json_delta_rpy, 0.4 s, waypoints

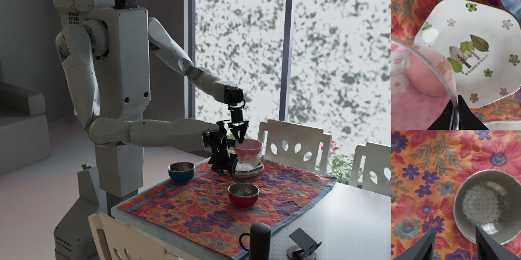R 660 -24 126, -2 42 -91, 98 18 6, 43. L 521 273 143, 28 -17 -94, -82 47 -33, 4. Base. Head 0 56. Camera 1580 -1377 908, -59 73 -34, 78 63 0

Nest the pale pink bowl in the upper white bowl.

{"right": {"position": {"x": -4.1, "y": -1.0, "z": -4.0}, "rotation": {"roll": 0.1, "pitch": 1.0, "yaw": 0.2}, "grip": 0.49}, "left": {"position": {"x": -35.4, "y": 16.4, "z": -13.5}, "rotation": {"roll": 0.2, "pitch": 0.4, "yaw": -0.1}, "grip": 0.00}, "head": {"pan": 0.0, "tilt": 0.2}}
